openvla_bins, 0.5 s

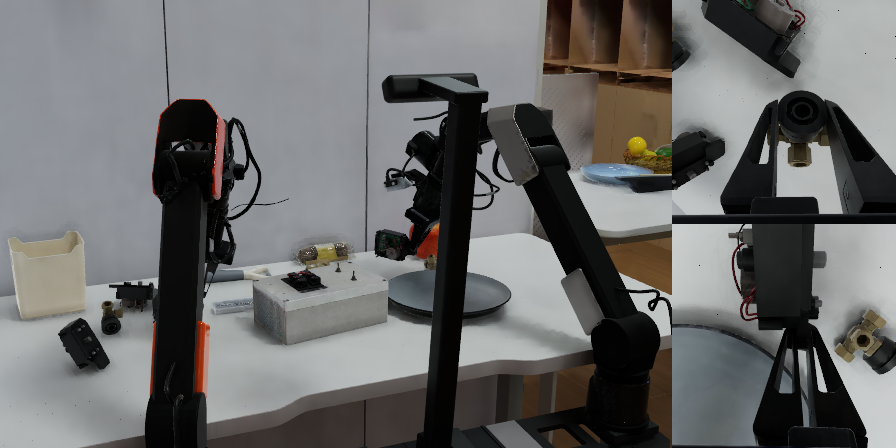R 151 41 1604, -34 83 45, 55 -22 81, 6. L -226 104 1323, -22 91 36, 98 21 7, 30. Camera 528, 0 -96 -26

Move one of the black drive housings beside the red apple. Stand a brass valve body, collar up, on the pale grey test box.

175 119 143 133 133 128 0 136 112 136 157 105 135 45
